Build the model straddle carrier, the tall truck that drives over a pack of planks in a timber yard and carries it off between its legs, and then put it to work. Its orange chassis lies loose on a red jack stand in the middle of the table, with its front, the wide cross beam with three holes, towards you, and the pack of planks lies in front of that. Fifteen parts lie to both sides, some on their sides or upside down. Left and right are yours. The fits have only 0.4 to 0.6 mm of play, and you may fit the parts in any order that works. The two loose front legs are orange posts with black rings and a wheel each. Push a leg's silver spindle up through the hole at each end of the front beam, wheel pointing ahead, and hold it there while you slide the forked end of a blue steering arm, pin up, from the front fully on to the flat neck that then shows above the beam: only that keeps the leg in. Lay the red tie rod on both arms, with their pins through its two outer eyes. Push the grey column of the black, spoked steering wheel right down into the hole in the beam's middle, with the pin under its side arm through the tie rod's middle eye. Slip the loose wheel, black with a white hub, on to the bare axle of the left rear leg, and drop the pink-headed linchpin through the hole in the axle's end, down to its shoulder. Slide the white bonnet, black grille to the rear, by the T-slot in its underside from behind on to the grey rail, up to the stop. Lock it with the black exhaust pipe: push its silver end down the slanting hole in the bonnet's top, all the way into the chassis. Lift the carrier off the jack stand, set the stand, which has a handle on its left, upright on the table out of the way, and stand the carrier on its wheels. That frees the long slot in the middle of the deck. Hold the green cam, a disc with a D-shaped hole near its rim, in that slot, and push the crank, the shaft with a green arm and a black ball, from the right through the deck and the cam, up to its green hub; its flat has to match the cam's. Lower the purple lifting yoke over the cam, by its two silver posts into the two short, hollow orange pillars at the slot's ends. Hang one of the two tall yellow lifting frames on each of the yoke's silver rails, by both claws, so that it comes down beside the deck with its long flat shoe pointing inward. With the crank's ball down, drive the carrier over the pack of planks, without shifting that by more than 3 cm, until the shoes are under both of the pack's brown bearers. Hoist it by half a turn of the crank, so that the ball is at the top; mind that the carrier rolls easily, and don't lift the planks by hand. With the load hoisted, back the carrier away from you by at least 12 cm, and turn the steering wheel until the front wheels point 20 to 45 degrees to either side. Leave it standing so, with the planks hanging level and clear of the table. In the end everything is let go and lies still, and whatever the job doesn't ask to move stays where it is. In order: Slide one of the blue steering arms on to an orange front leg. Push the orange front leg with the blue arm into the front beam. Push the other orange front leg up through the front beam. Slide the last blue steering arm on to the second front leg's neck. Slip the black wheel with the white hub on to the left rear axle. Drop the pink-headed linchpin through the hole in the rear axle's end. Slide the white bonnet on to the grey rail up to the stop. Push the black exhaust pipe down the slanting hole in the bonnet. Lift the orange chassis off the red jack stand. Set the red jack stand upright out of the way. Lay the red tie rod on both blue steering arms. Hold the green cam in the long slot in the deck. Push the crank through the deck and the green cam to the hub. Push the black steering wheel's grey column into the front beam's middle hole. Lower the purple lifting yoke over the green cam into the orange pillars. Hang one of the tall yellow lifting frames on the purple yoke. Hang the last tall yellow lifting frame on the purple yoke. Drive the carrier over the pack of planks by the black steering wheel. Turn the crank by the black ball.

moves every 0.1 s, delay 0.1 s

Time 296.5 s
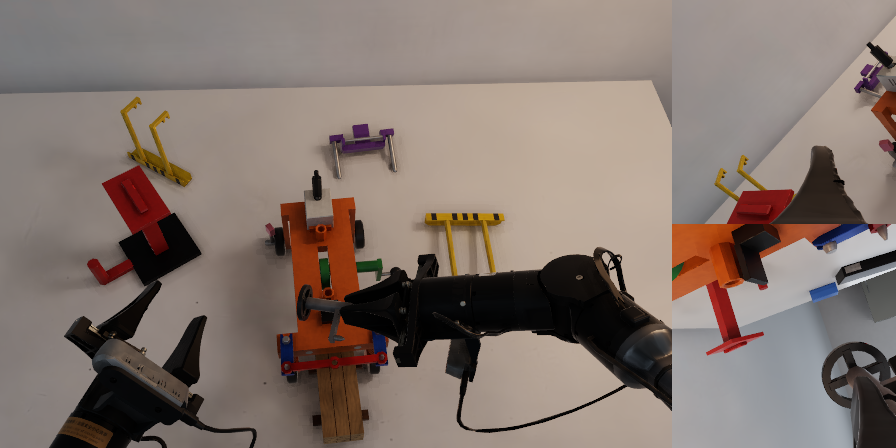C557 R500652318409540513473467409012 L458644319533513594567566467053

R484487474488497509490 L509501495514507512500
R491490486492499506490 L512504494515509514500
R496492494495499504490 L514505493515510515500
R498493497496500504490 L517504491515512515500
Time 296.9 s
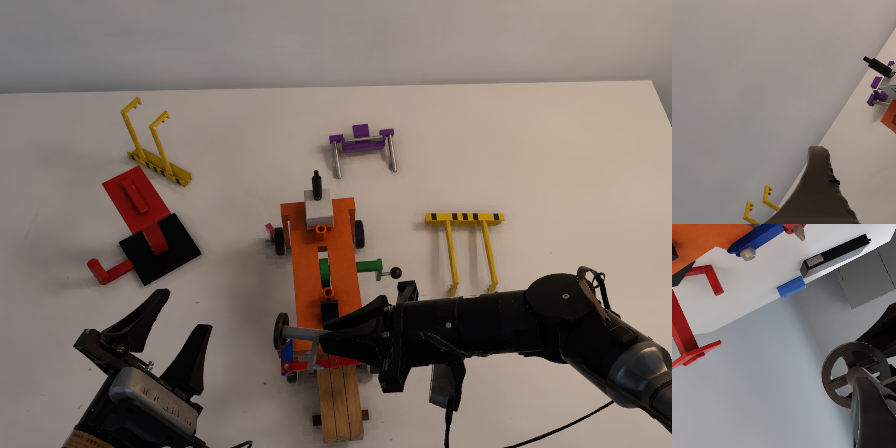C557 R496650311407535506478458412012 L460645317539504592554580474055

R498493497496500504490 L519503490514513515500
R498493497497500503490 L521504489513515514500
R498494498497500503490 L523504487512516513500
R499496499 L525504486511517513500
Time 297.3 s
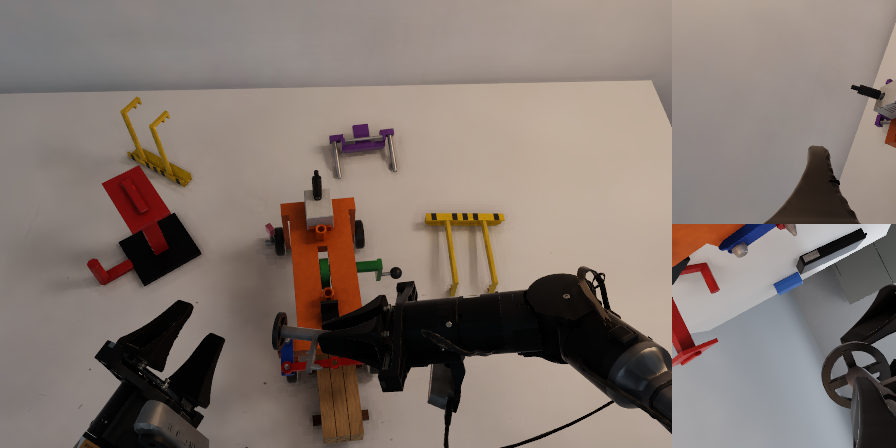C557 R495649310406533506479456413012 L465646314550498587536592481055

R500497499 L524504485509517512500
L521504487507516510500
L517504489506514508500
L512502492503510504500
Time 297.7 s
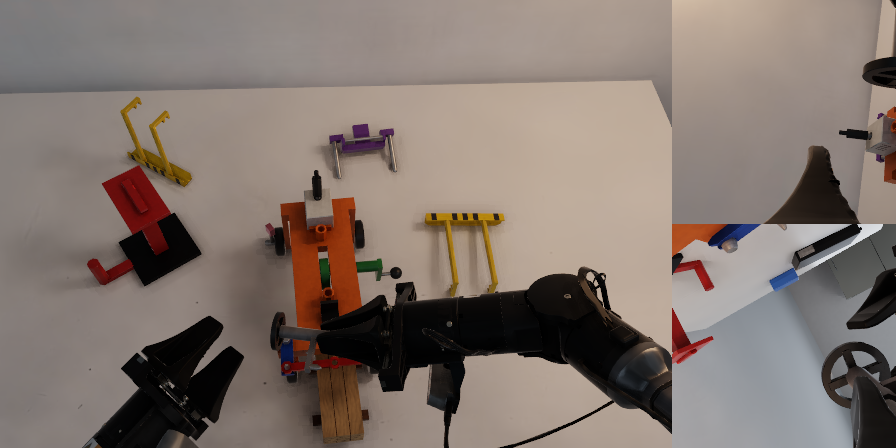C557 R495648310405532505480454414012 L472647310564498577520597487055

L510500494503508503500
L509500495502508503500
L510500495503508503500
L510500494503509503500
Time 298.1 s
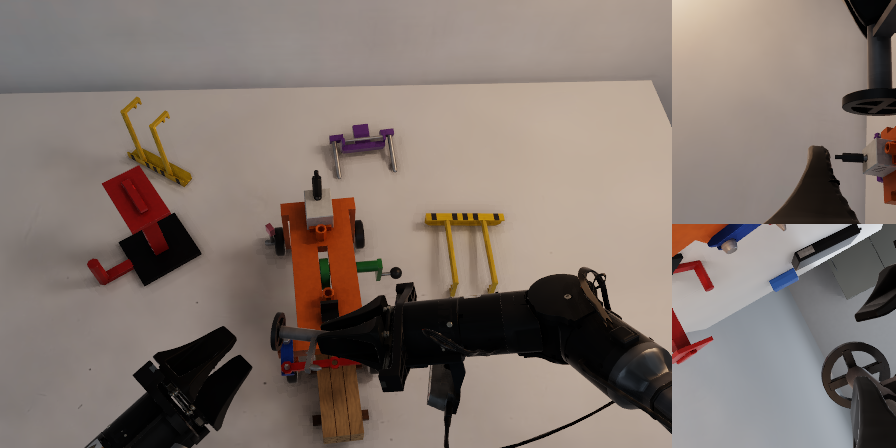C557 R495648310405532505480454414012 L474648308570498571513599489055

L510500494503509503500
L508500496502507503500
L506500497501504501500
L503500499
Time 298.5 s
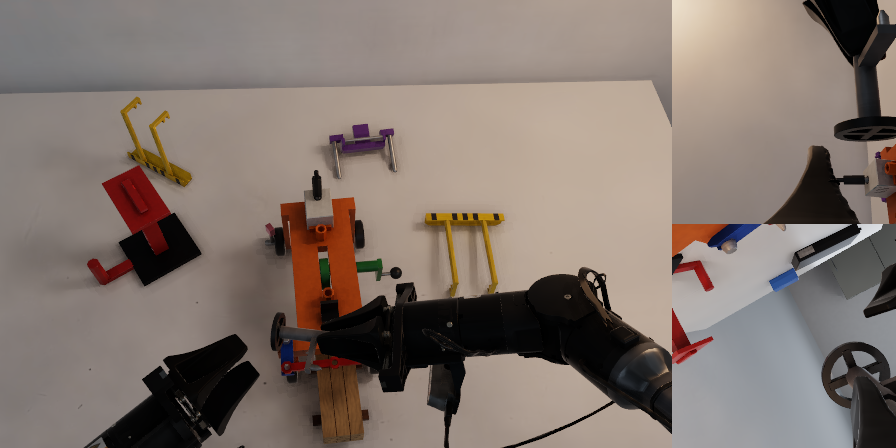C557 R495648310405532505480454414012 L477648306575499566509599492055

L502500501
hold
hold
hold
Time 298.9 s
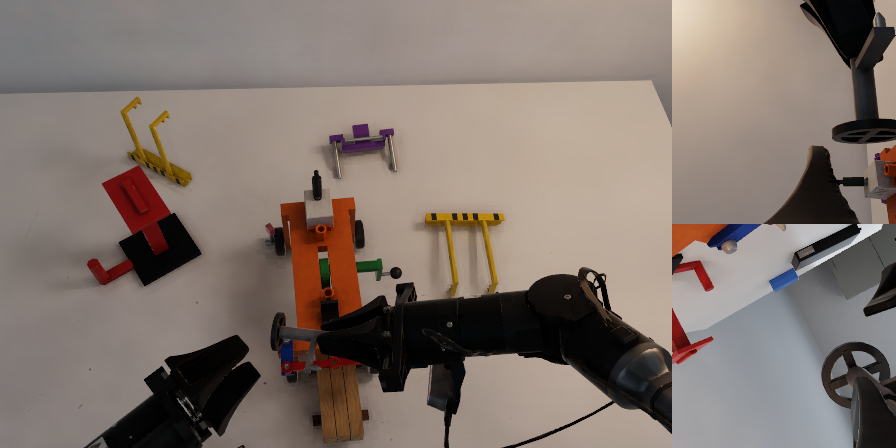C557 R495648310405532505480454414012 L477648306576499566508599492055

hold
hold
hold
hold
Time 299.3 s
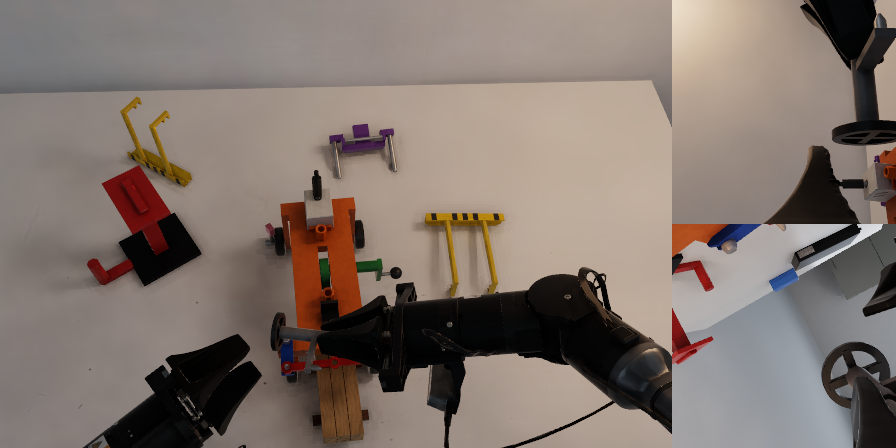C557 R495648310405532505480454414012 L477648306576499565509599492055

hold
L506500506499501500500
L510501510499502500500
L511502513
L507503510
L506502508
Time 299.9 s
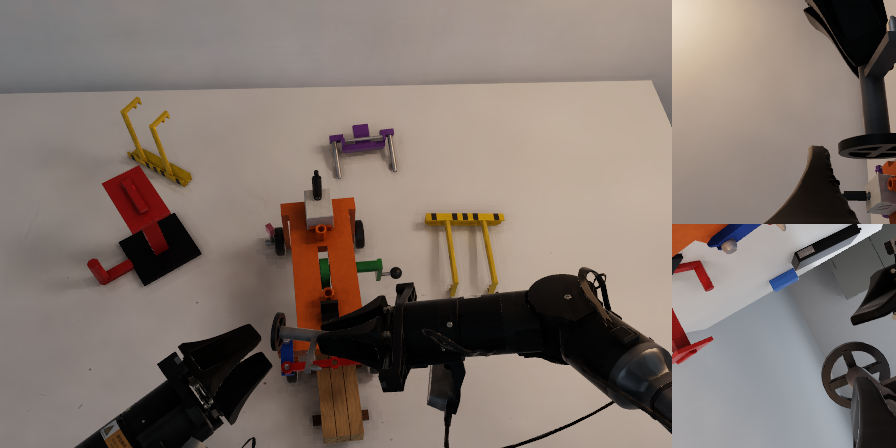C557 R495648310405532505480454414012 L480648309577499563509599490055

L506502507
L506502507
L506503507
L504504506
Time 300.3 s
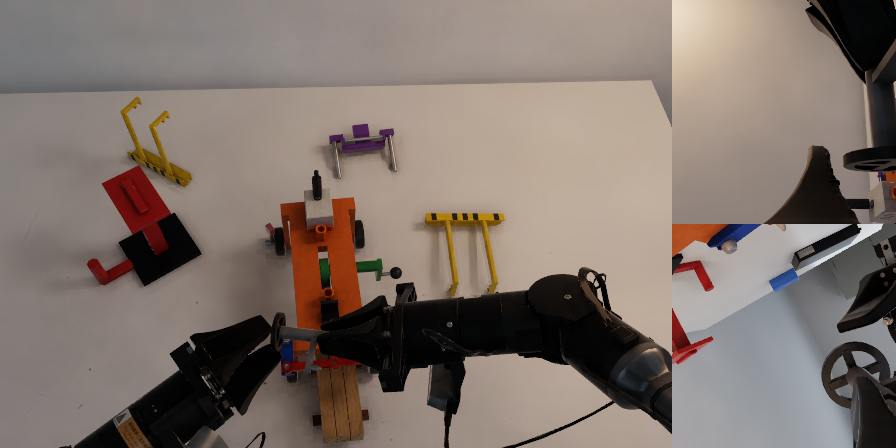C557 R495648310405532505480454414012 L483648311578498563510599491055

L504504506
L505504506
L504504505
L501504504
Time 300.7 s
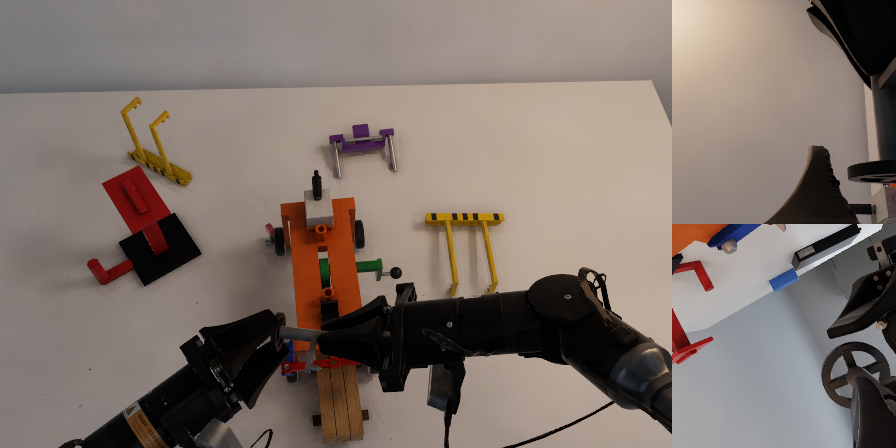C557 R495648310405532505480454414012 L484648313578498563510599491055

L499504502
L499504501
L499504501
L499504501
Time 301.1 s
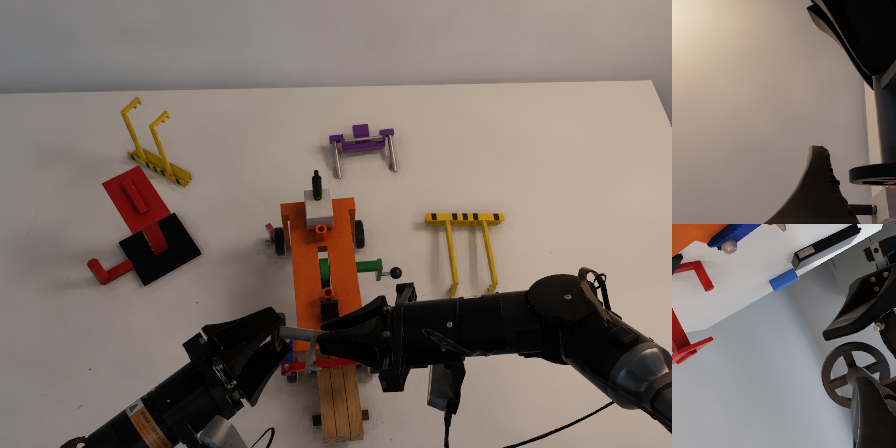C557 R495648310405532505480454414012 L485648313577498563510599491055

L499503501499500502493
L500502500499500501493
hold
hold
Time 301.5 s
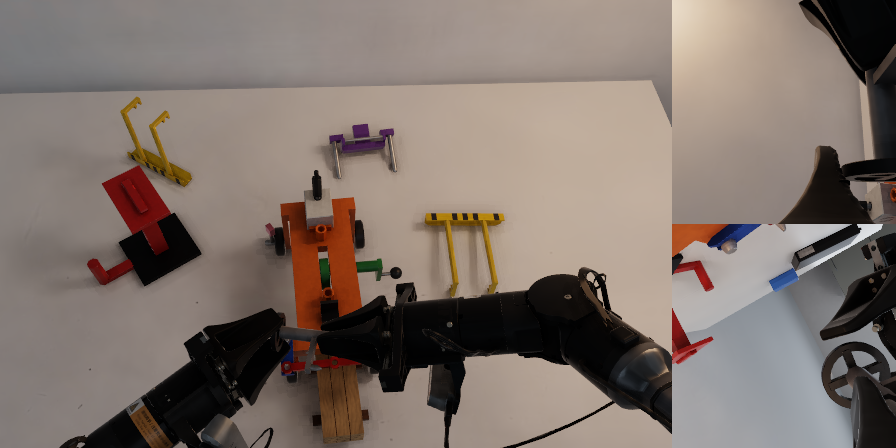C557 R495648310405532505480454414012 L485649314577500564508599490049

hold
hold
L500499500500500500460
L500499500500500500460
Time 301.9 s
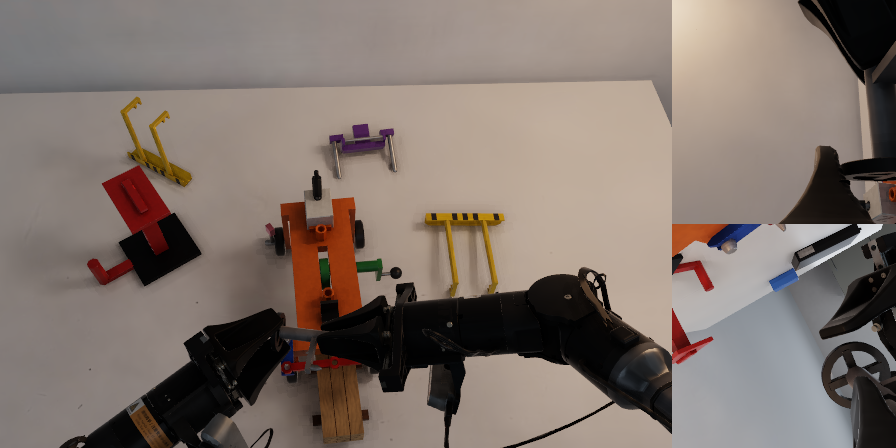C557 R495648310405532505480454414012 L484649314577500564509599489044

L500500500500500500462
L500500500500500500462
L500500500500500500462
hold
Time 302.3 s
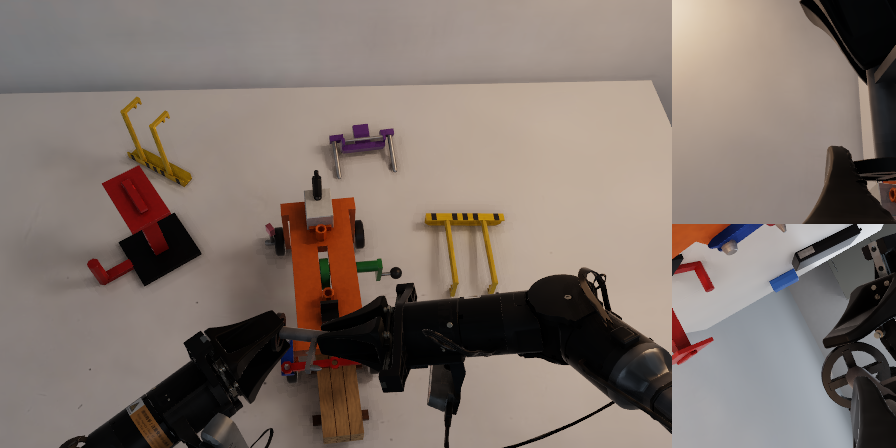C557 R495648310405532505480454414012 L485649314577500564509599489039

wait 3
R500500500500500500516
R500500500500500500516
R500500501500500500512
hold
hold
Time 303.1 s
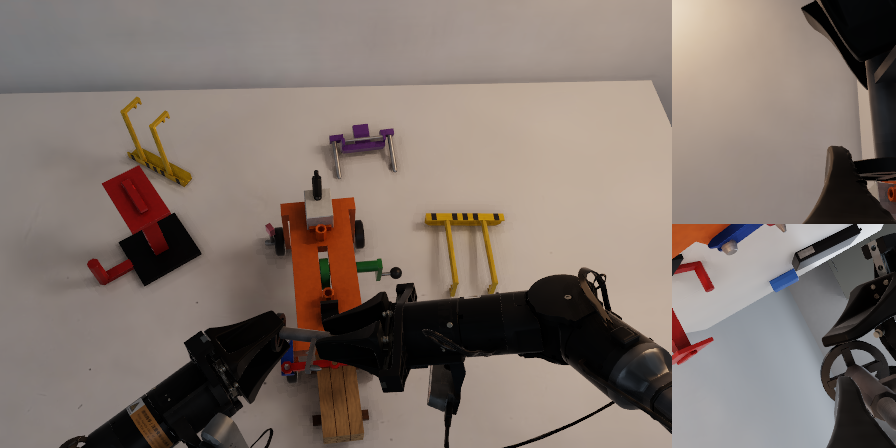C557 R495648310405532505480454414026 L484649314577501564508599489039

hold
R508497499
R517495498
R523493497
R525495496
R520499496503499497500
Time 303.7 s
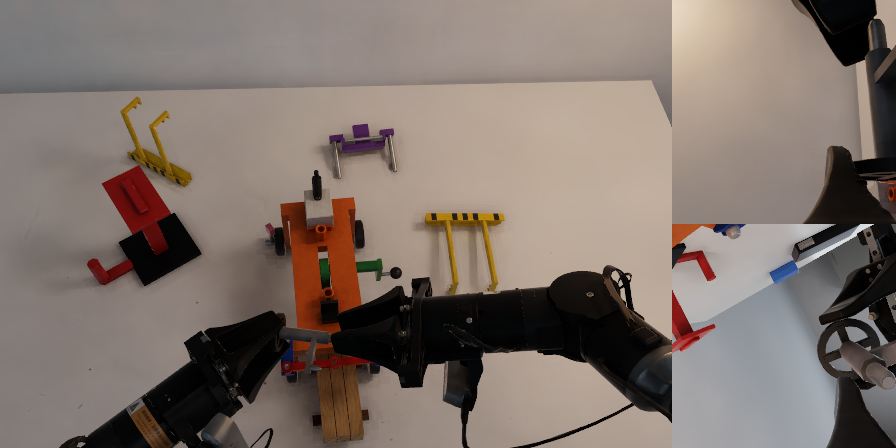C557 R500645310405530506480454413026 L484649314577501564508599489039

R514502496506498496500
R512504497512498494500 L502500502501500503490
R512504498516497493500 L504501504502500507490
R514505499520497492500 L508503508503500513490
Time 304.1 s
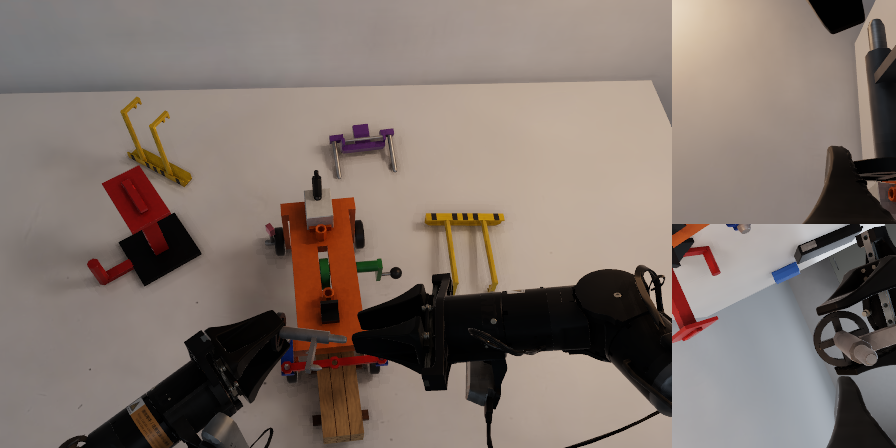C557 R504644310406532507480462410026 L485649314577501564507599489039

R515506501522497491500 L510505510504499518490
R515508502523497491500 L512506512504499522490
R515509504523497490500 L513506513504498524490
R515510505523497489500 L513505513503498524490
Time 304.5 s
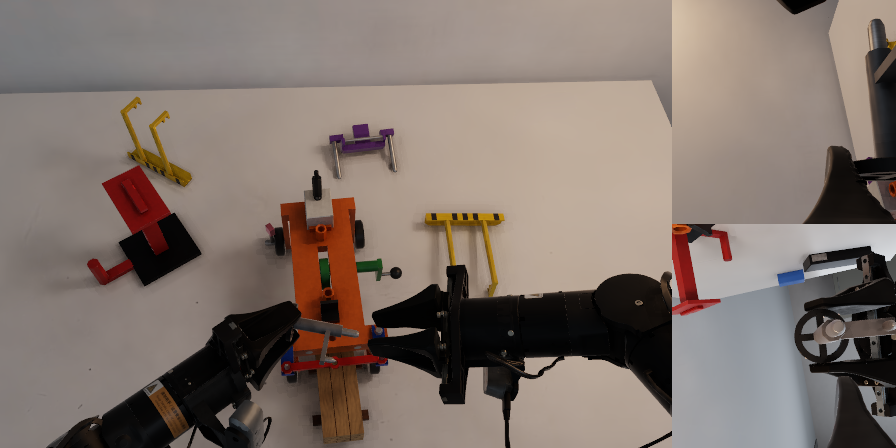C557 R508643309407536511483485403026 L488651317576514564489599492039

R516511505522497489500 L512504512502497525490
R516512506522497489500 L512502511502497525490
R515513506522497488500 L512502510501497525490
R515513507523496488500 L512503507501497525490
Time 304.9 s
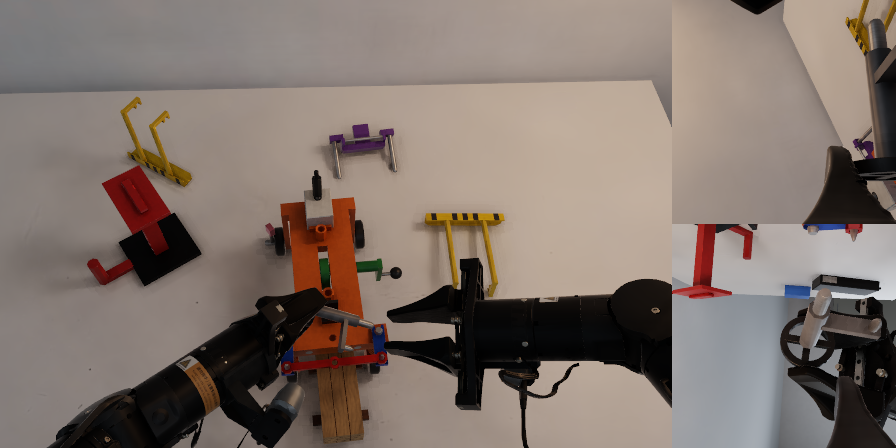C557 R512645310410541516487510401026 L493651321569531566464593494039

R515513508523496488500 L512505505500496526490
R515513508523496488500 L510506501499496526490
R515514508522496487500 L508506499500496527490
R515514508522495487500 L505506498500497526490
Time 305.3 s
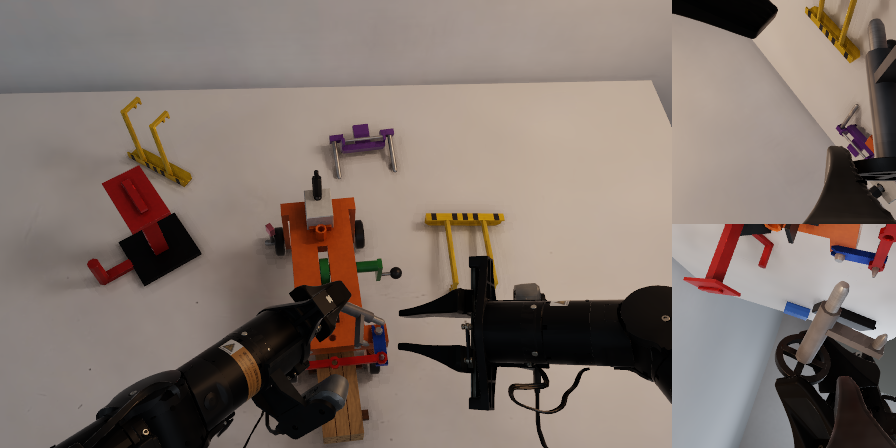C557 R516647312413545521495534406026 L498650322556547568441580493039

R515514508522494487500 L503507497500497524490
R514513508522494486500 L501507497500498521490
R514513508522494486500 L500507497500498519490
R514512509521494486500 L498507498501499516490
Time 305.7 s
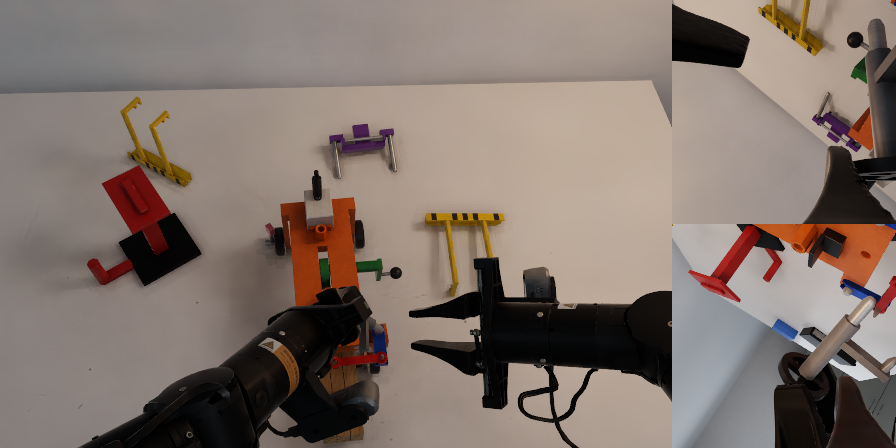C557 R520650313417549526507555416026 L500650321542559569424565492039

R514512509521493486500 L498507499501499515490
R514512509521493486500 L497507500502499515490
R514511509522493486500 L497506500502500515490
R514511509522492486500 L496506500502500515490
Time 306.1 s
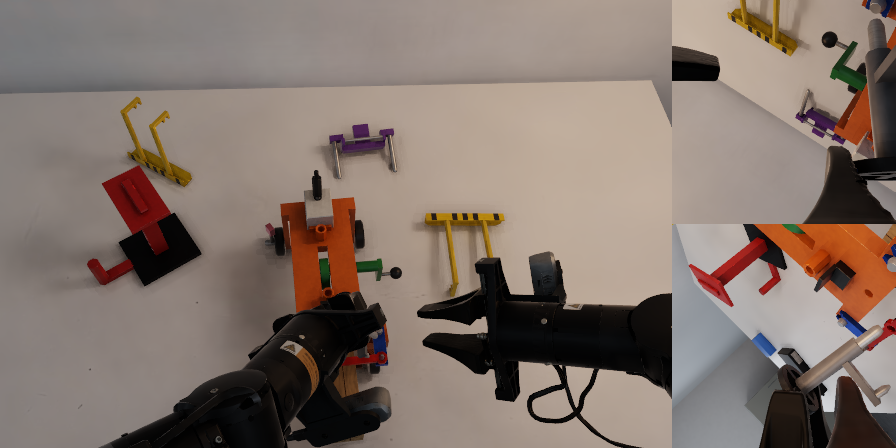C557 R523652315420553530520570431026 L500652321533564570416553491039

R514510509521492486500 L496505501503500515490
R514510509521492486500 L496506501503499516490
R514509509521492485500 L495506502503499517490
R514509509521492485500 L494507503504499519490
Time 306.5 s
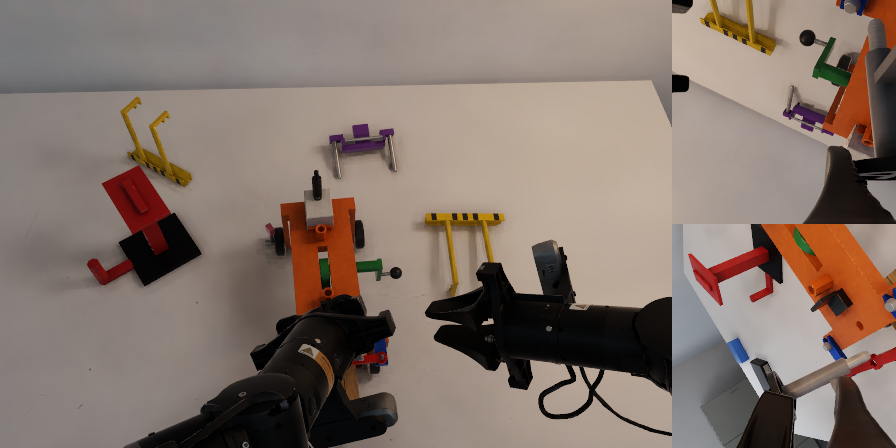C557 R526654317423554534535580451026 L500653321524566571409542492039

R514508509521492485500 L494508504504500520490
R514508510521492485500 L493509504504500520490
R514507510521492485500 L493509505505499520490
R515507510521493484500 L493508505505499519490
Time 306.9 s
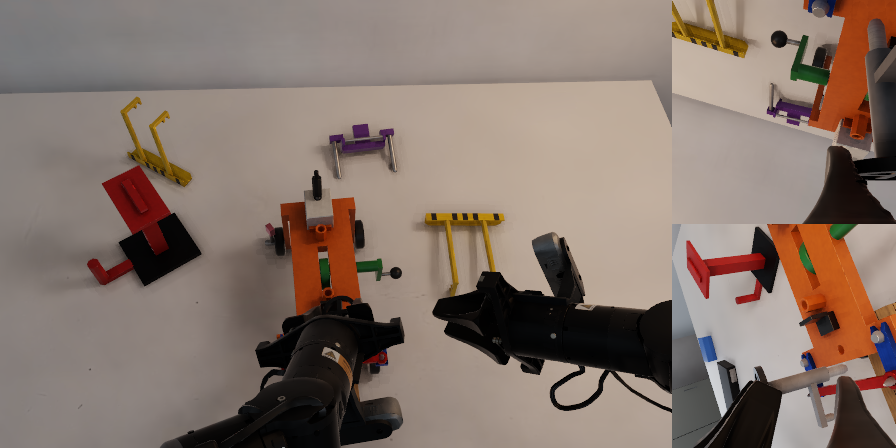C557 R528655319426556538549583473026 L499655321513567573404525493039

R515508510520493484500 L493507505505499518490
R516508511520493484500 L494505505504499517490
R516509510518494484500 L494504505504499515490
R514508508514496487500 L495503504503500512490
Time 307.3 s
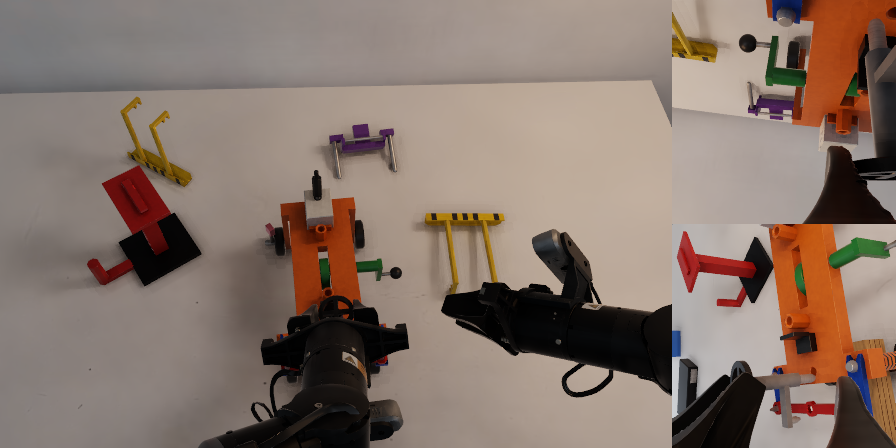C557 R532657322430557543561579495026 L498658323501566575401510493039

R512507507511498489500 L496502502502500508490
R512507507510498490500 L497500501502500506490
R512508507510498490500 L497500501501500505490
R512508507510498490500 L497500501501500504490
